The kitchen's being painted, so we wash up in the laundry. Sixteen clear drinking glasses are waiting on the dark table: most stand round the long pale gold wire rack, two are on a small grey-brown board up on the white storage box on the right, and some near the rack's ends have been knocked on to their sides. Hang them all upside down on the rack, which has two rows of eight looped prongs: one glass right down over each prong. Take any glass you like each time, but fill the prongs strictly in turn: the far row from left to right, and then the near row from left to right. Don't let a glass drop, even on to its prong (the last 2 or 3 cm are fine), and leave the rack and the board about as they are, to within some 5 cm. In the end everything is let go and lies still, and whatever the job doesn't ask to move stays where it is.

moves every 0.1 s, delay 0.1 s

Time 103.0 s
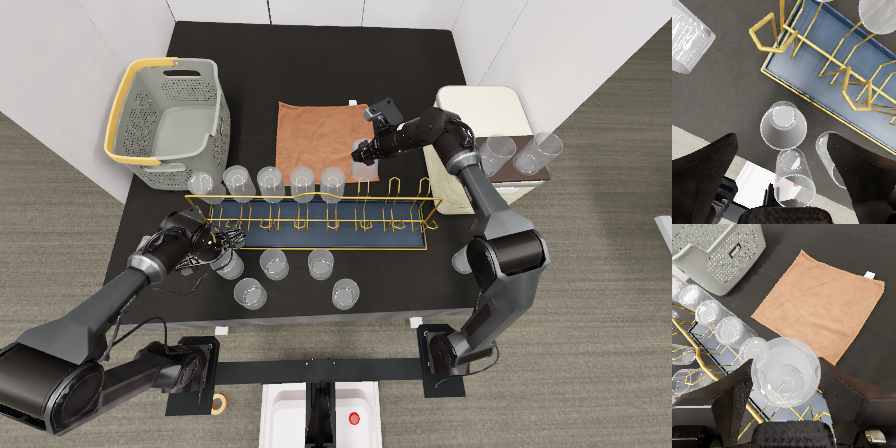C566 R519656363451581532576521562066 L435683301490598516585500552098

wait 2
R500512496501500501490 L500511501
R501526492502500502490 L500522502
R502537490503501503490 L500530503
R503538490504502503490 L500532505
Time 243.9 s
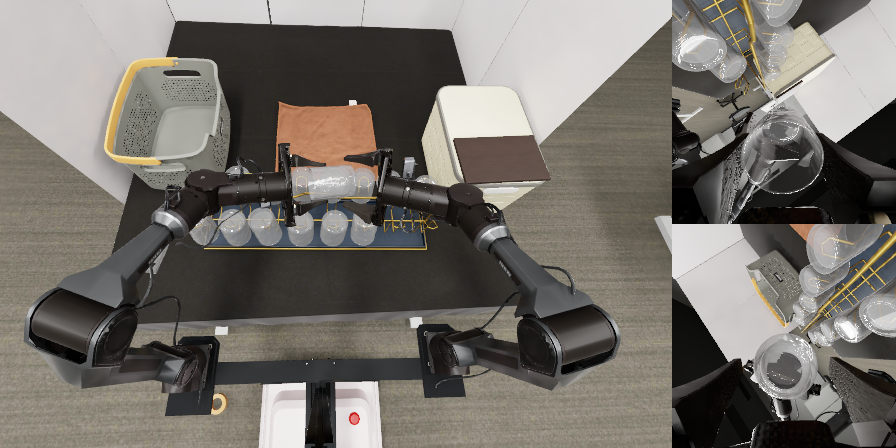C566 R509638334409526534500580440098 L499636328590530530492442581068

R490501505499502499460
R496501506499502499460
R499502507499502499473
R500503506500501499491
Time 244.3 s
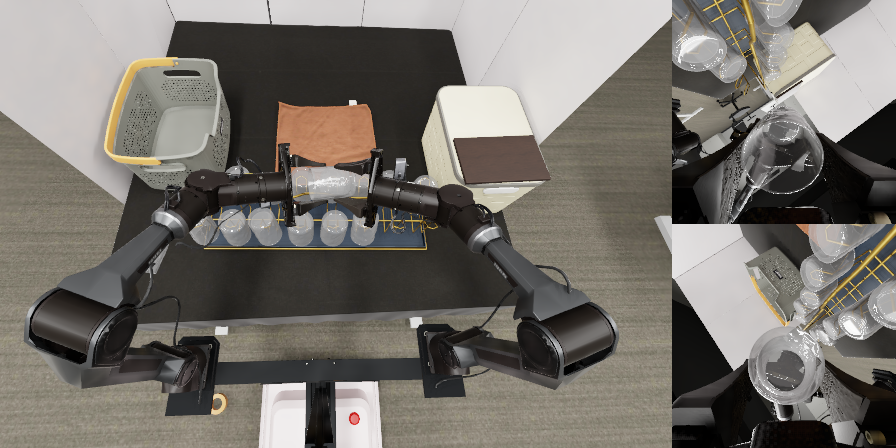C566 R504637333410526534499579439066 L499636328590530530492442581068

R500503506500501499491
R500503506500501499491
R501503506 L501500500500500500526
R501503505 L501500499499500500526
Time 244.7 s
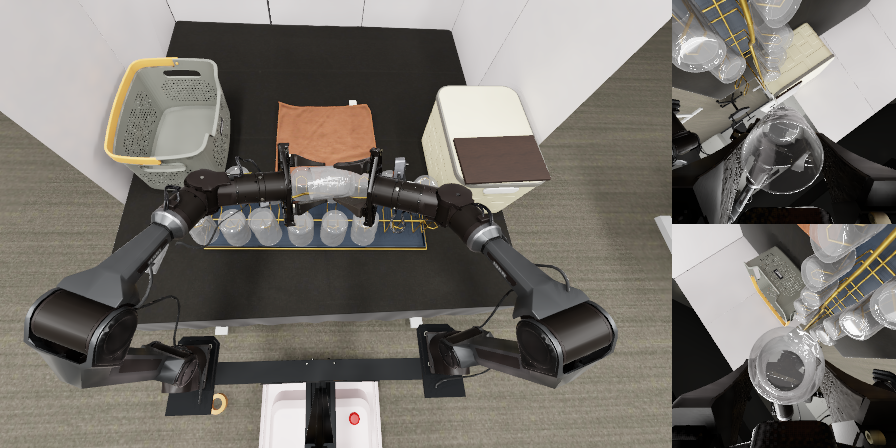C566 R504637333410526534500579439066 L499636328590530531492442581068

R501501503 L501501499499500500516
R500494499 L501506499
R500493497 L501507500
R500493497 L500507500
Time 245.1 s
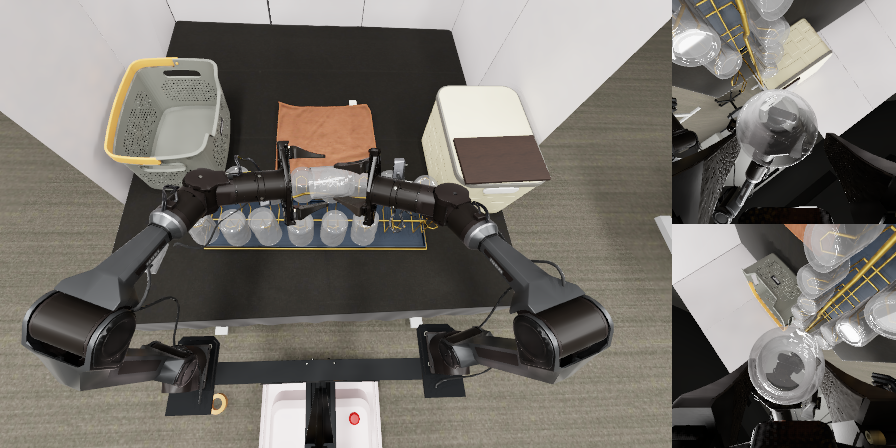C566 R504640335411528535500578438066 L499634328591528531491441580092

R499493497 L500507501
R508495499 L490505499
R518498501 L481503497
R529502503503499498490 L470502497
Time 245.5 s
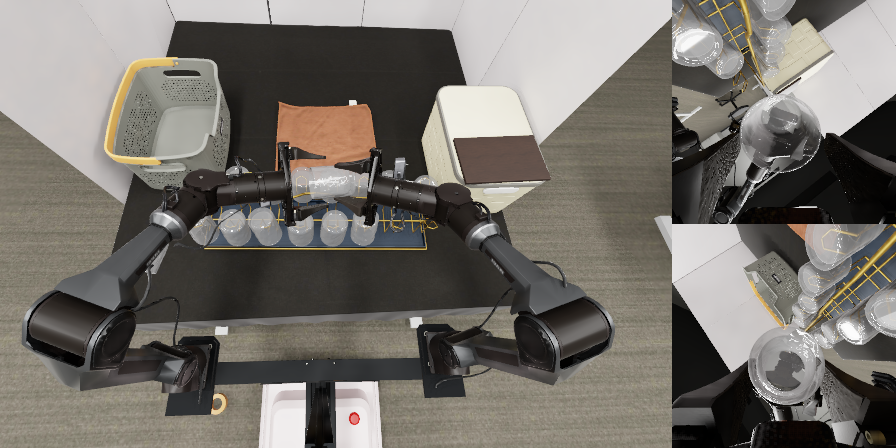C566 R505639335410527535500579438066 L498634327591529530492441581092

R534507503505498496490 L462499498500498501500
R531509500508496493490 L457501501499495502500
R525510497510494491490 L456504505497493502500
R520509496510494491490 L457506507496492502500
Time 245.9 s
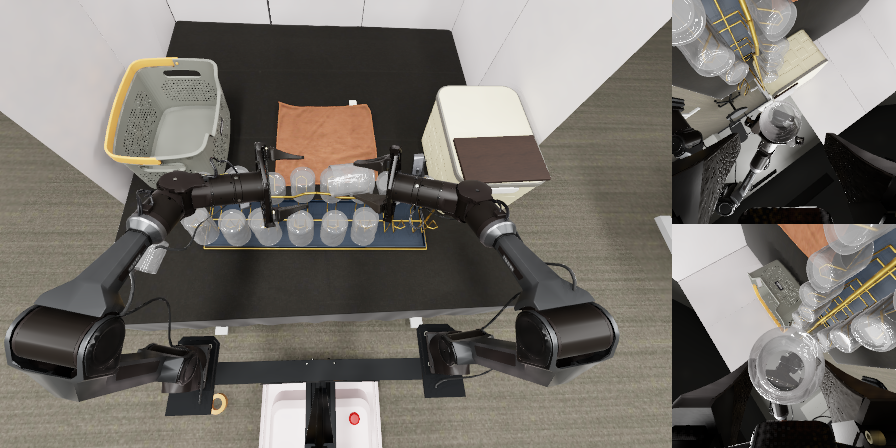C566 R514640337411528535503581442066 L488634327590529532490442581092

R516508496510494490490 L458509509496491501507
R513507496511494490490 L458511511496490501507
R512506496511493490490 L457512512495489501500
R509503498509495493490 L468508508496492501500
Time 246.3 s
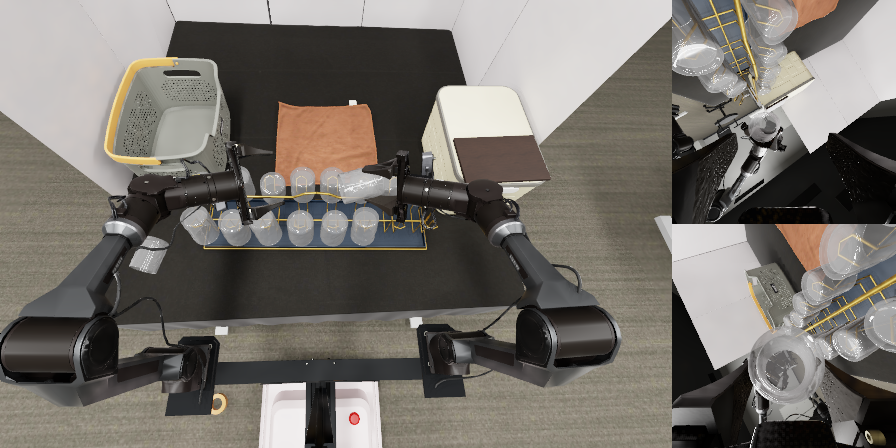C566 R520642335412534532517587453066 L473637331585532541480447582098

R508502498509495493490 L469509508496491501500
R508502498510495492490 L465511509496490501500
R509503497512494491490 L459513511495488501500
R507502498509496493490 L468510508496491501500
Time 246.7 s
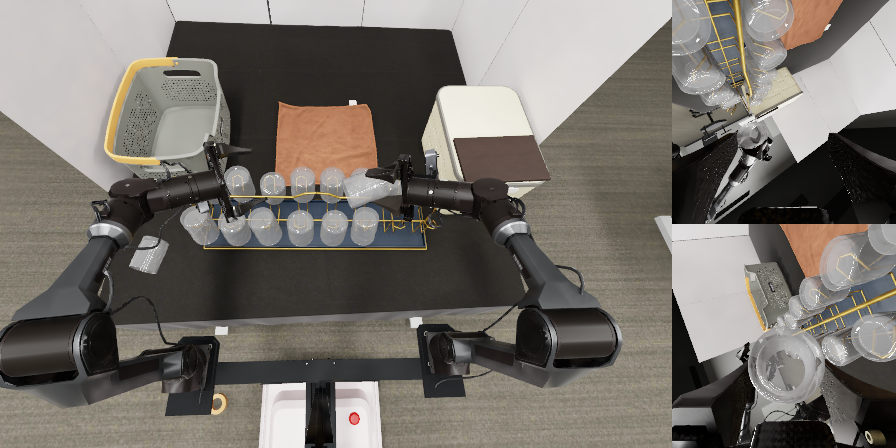C566 R522643334413538530526589463066 L461640335580534549471450582098

R507503498509496493490 L468511506495491501500
R507503498510495492490 L465514507494489500500
R508503498511494491490 L458517508494487500500
R506502499509496493490 L468514506495490500500
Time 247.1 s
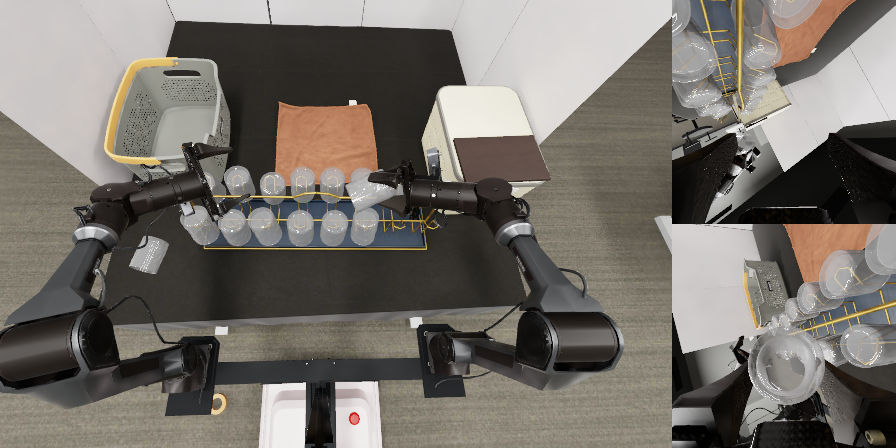C566 R524644333414542529535590474066 L450643337574537557462454580098

R506502499509496493490 L466515505495490500500
R507503499510495492490 L462517505494489500500
R509504499511495490490 L455519505493486499500
R507503499509496492490 L466516503494489500500
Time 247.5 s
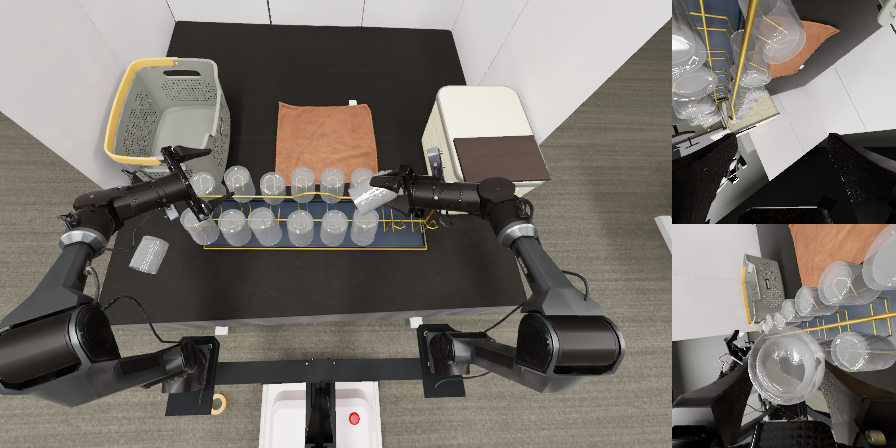C566 R525645332416545529543589484066 L441645339568538563453457577098

R507502499509496492490 L466517501494489499500
R507502500510495492490 L461518500494488499500
R508503500511495491490 L455520500493486499500
R507503500509496493490 L465516500494490499500
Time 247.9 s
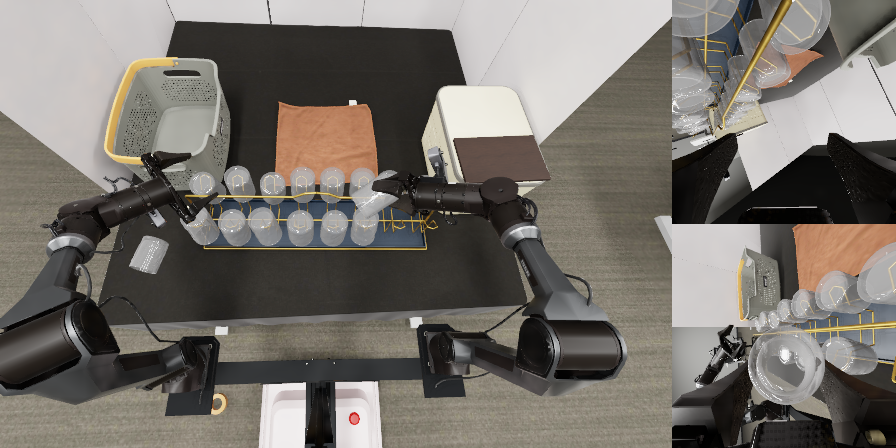C566 R527646331418550529551586495066 L430649339560541569443461573098

R507503500509496492490 L465517497494490499500
R508503500510496491490 L462518495494488499500
R509503499511495490490 L457520493493486498500
R507503501509496493490 L467517494494489498500
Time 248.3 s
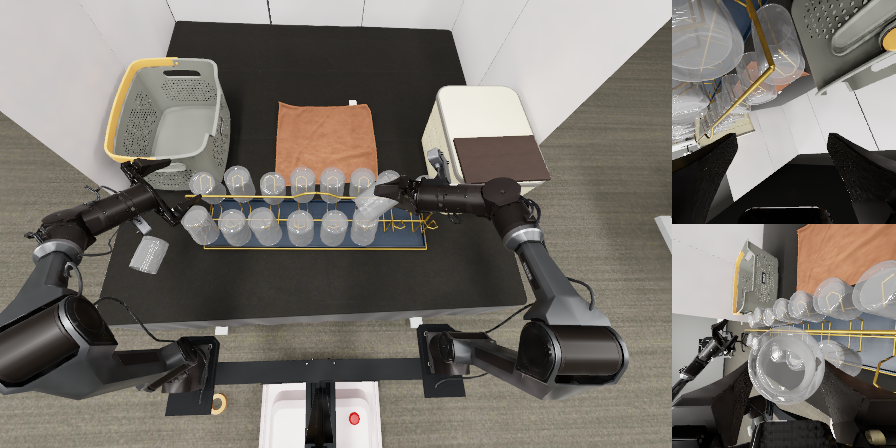C566 R529647329421554529559581509066 L416653338551544574433467566098

R508503502509497493490 L466519492494489498500
R508503502510496492490 L464521489493488498500
R509504501511495490490 L459524487492487498500
R508504502509497492490 L468520489494490498500
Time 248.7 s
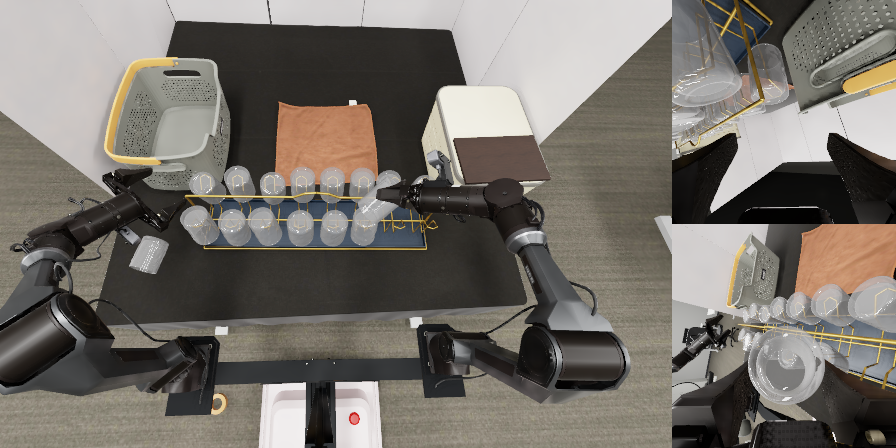C566 R530647328423557529563576518066 L407657336544546577425471560098

R509504502509497492490 L470522486493489498500
R510504502510497491490 L470525482493488497500
R510505502512496490490 L467529479492487496500
R508505502509497492490 L474524483493490497500
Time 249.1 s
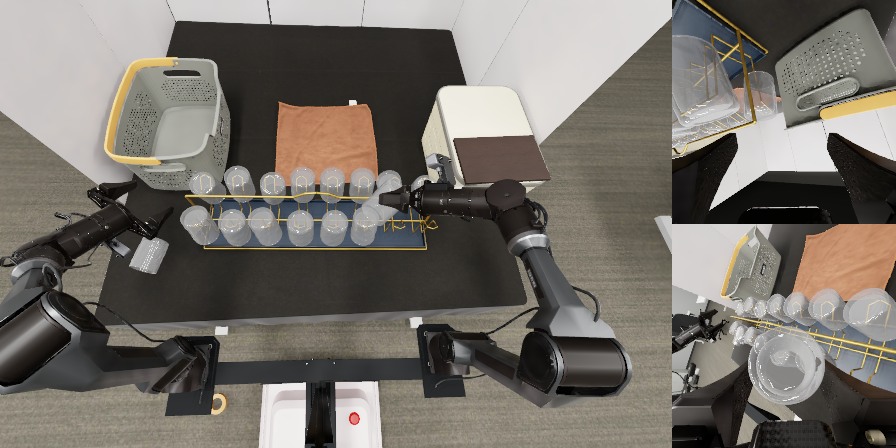C566 R532648327426561530568567532066 L396663331535550579417478550098

R509506502509497492490 L477525481493490497500
R510506502509497491490 L477528477492489497500
R511506502511496490490 L475533472491487496500
R509505503509498492490 L481526478492490497500
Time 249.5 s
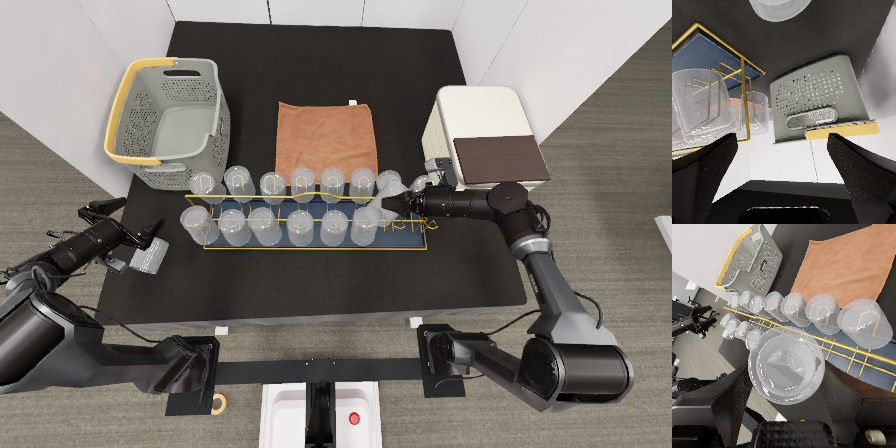C566 R533648326429563532570559541066 L389669326529553580411484543098

R509506502509498492490 L483527477492491498500
R509506502509497491490 L482529474492490497500
R510506502510496490490 L480533469491488496500
R509506503508497492490 L485526475493491497500
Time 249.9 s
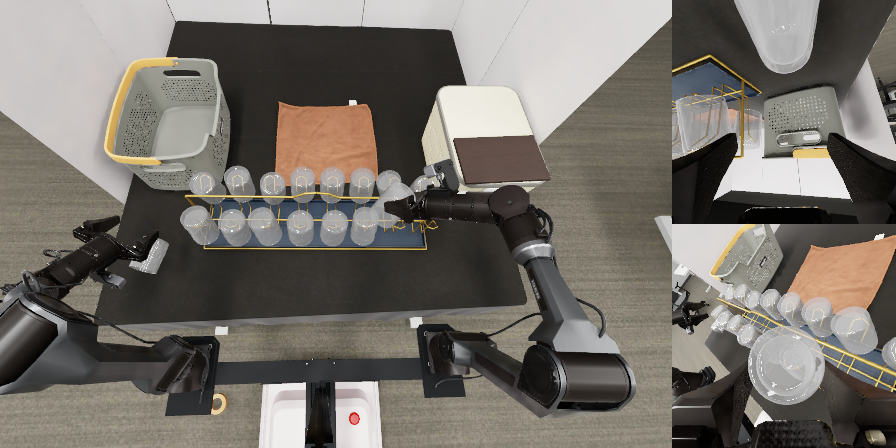C566 R535649325432565534572548550066 L383677319522558579406491532098

R509506503509497491490 L488524477493493497500
R509506502509497491490 L489522478494494497500
R509505502509497491490 L490522478494493498500
R508505503508498492490 L491520481494494498500
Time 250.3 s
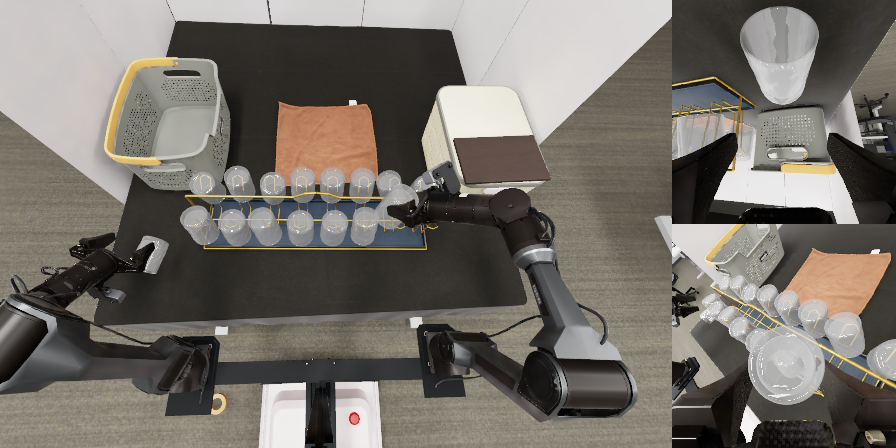C566 R537650324436568537572536559066 L378684311516562577402498522098

R506505503506499494490 L494515486495496499500
R508506503509497491490 L497510491497498499500
R510507502513494488490 L500507493
R509506502511495490490 L500506494
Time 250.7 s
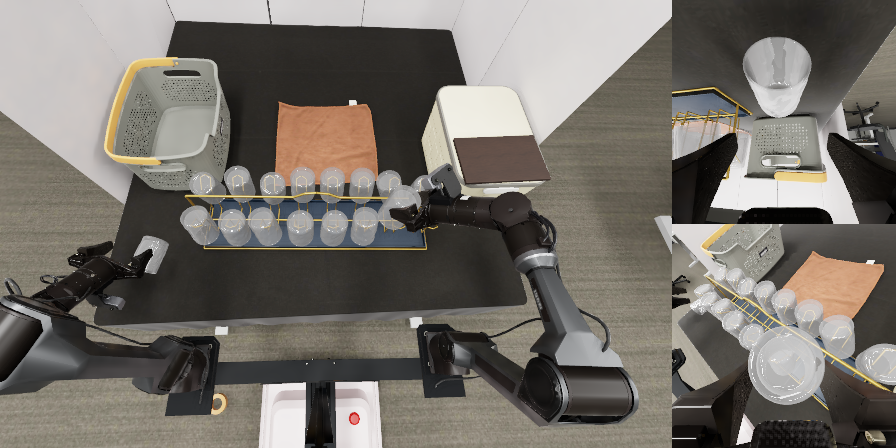C566 R539652323440570539572525565066 L376687308513565575402499518098

R508507502511495490490 L500506495
R508508502511495489490 L501506496
R507508502511496489490 L501506496
R506509502511495489490 L501504496
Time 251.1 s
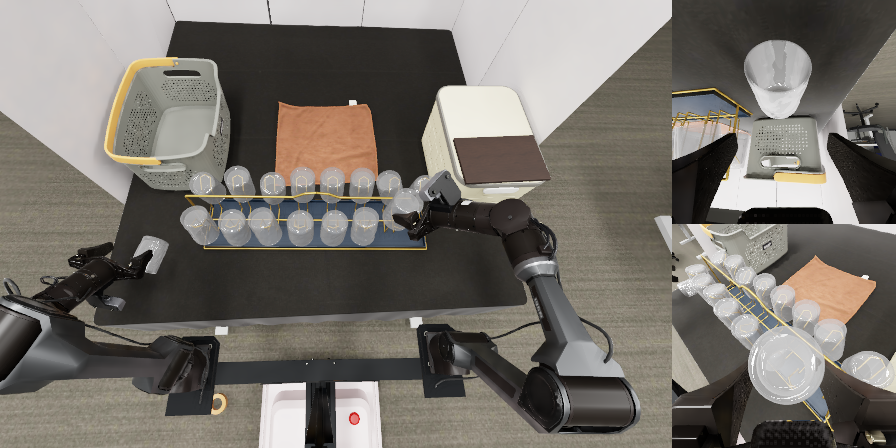C566 R540653322443571542568512572066 L376688307513565575402500517098

R506509502511495489490 L500503497
R505508503509496491490 L500502499
R505505504506499494490
R504503504503501497490
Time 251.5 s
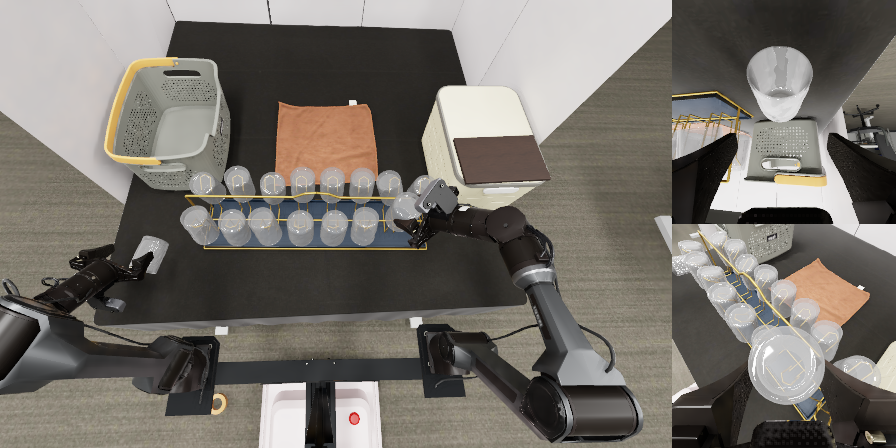C566 R542656321447572546563497577066 L377689306513565574402500518098

R503502504502501498490
R503502504
R503502504
R503502504
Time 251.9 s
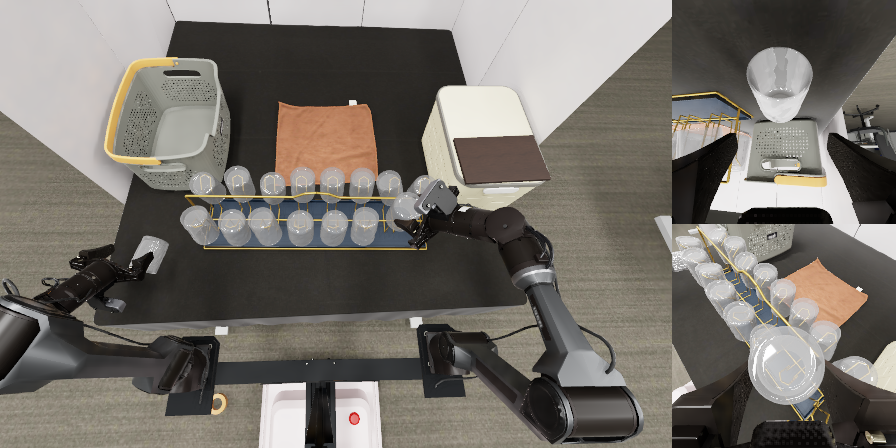C566 R542656322448572547563494578066 L377689306513566574402500518098

R502502503
R501502501
hold
hold
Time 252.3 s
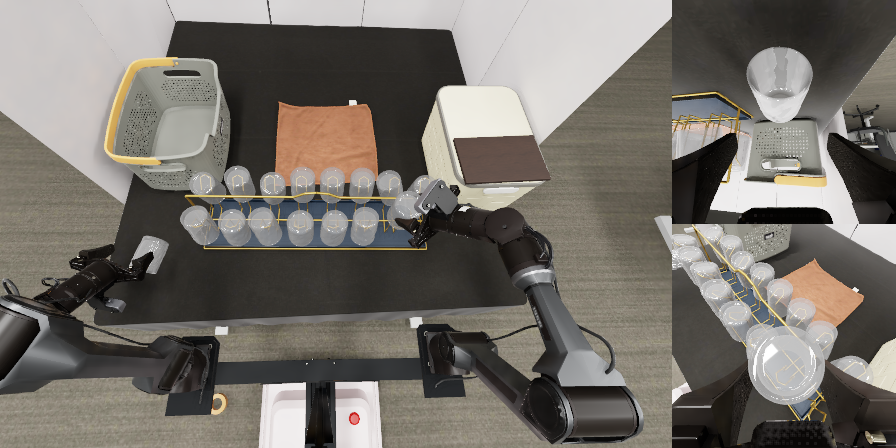C566 R543656322449571548563493577066 L377689306513566574402500518098

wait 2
R501515501501503502490 L500511499
R502530502502506503490 L501523498
R503540502502508504490 L501531497500501500500
R503541504503508504490 L500533497
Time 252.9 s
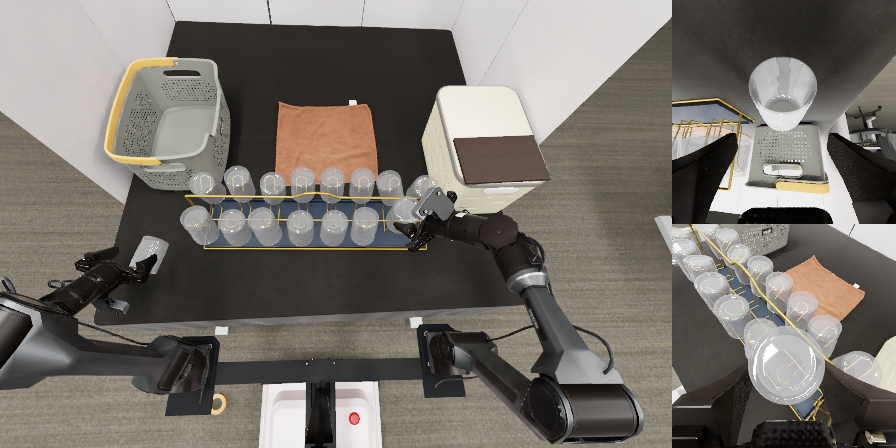C566 R543663322450571550565493575066 L378694306515566574402501519098

R502529504502507504490 L498523498
R501527505502504503490 L498520499
R500528505501502502490 L497520500
R499525504 L497518500
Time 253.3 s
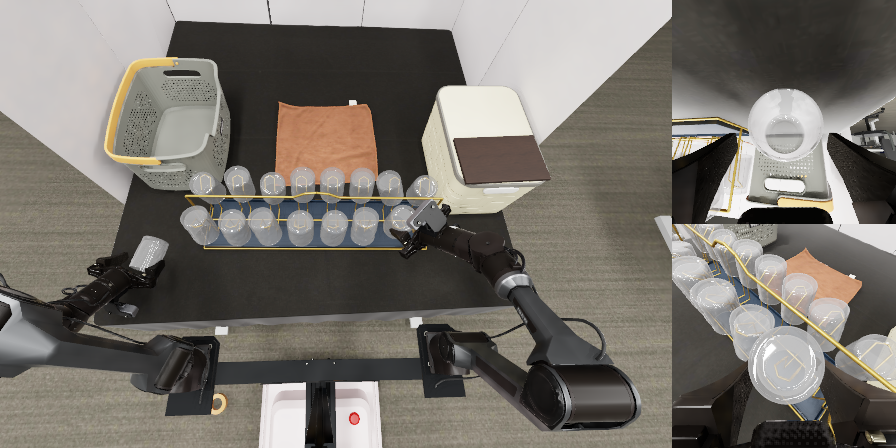C566 R544675323452568555570493571066 L378703305516566574402501520098

R499519503 L497514500
R498509502500500502514 L498507500500500501460
R497503501500500502512 L498502500500500501460
R497501499499499503507 L499500500500499500473
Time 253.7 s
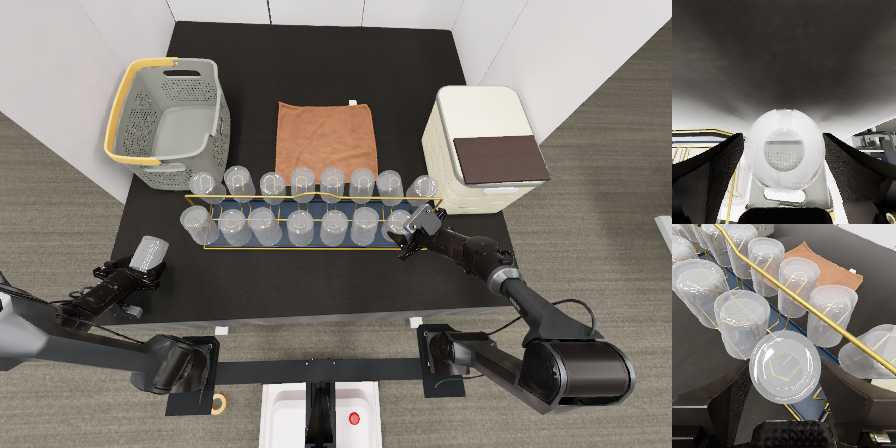C566 R544681325453568556571492570069 L378707305515566573402501520084

R497502498 L499499501501499500492
R497502498 L499499501501499500492
R496502497 L499499501501499500491
R496496497 L499490501
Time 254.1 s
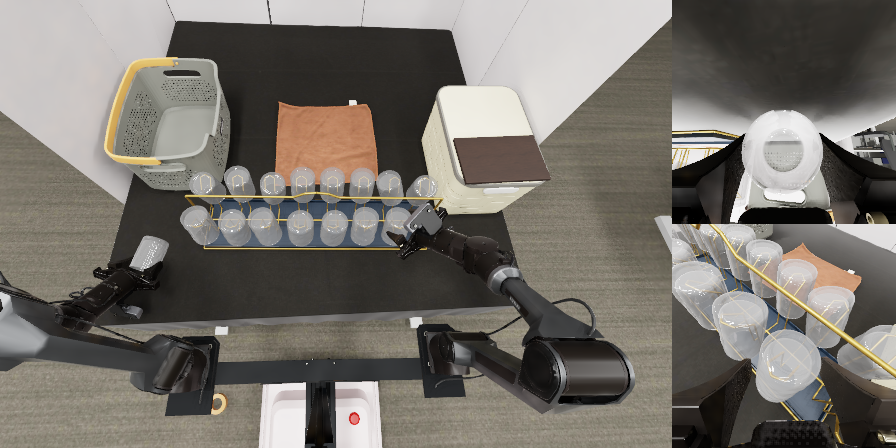C566 R544680325453568557571492569077 L378707305515566573402500520066

R497491496 L499481501
R498481495 L501470503501501500490
R499473495500500500500 L504460506503503500490
R497467495498502503500 L510449514505507500490
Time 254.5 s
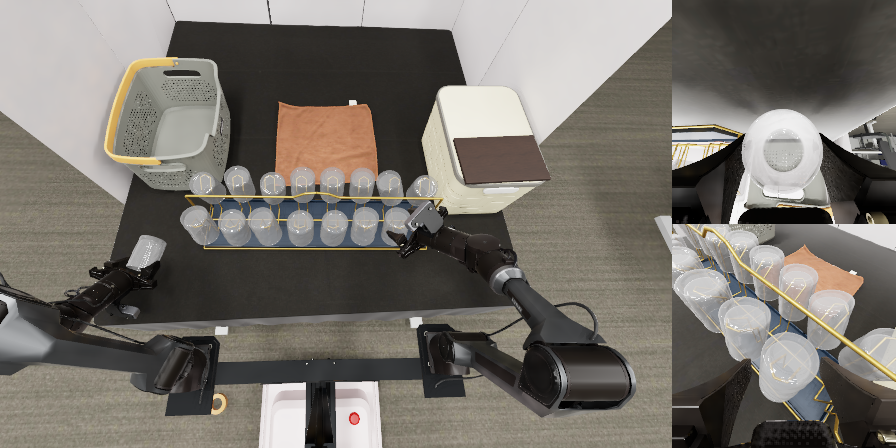C566 R544677324451568555571494570077 L378703304514568572402500519066

R496465496495505506500 L514441521507510501490
R495471497492506509500 L519441524508512501490
R494478497490507510500 L521446524508513500490
R494483498490507511500 L522450522508513500490
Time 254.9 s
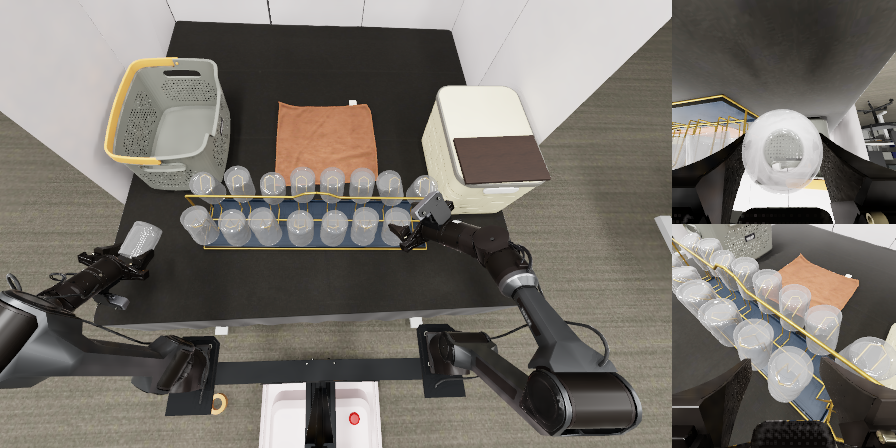C566 R542667324449567554575503567077 L381689309519565574404498527066

R496488499494505507500 L516463516506509500490
R496489499494505507521 L517464515506510501490
R496489500493506508521 L520461517506511501490
R494488500491507510510 L524455520507513502490
